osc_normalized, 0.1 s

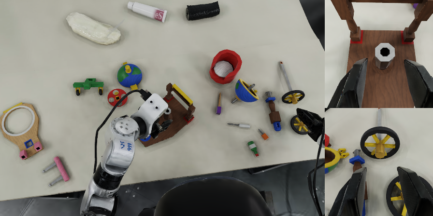R 280 -382 55, 87 6 -49, -19 -87 -45, 35. L 317 13 70, 43 -65 -63, -83 -56 1, 43. Camera 94 49 686, 37 -5 -93, -13 -99 0

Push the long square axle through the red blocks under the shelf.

[0.011, -0.001, -0.002, 0.095, -0.015, -0.025, 0.16, 0.000, 0.000, 0.000, 0.000, 0.000, 0.000, -0.08]
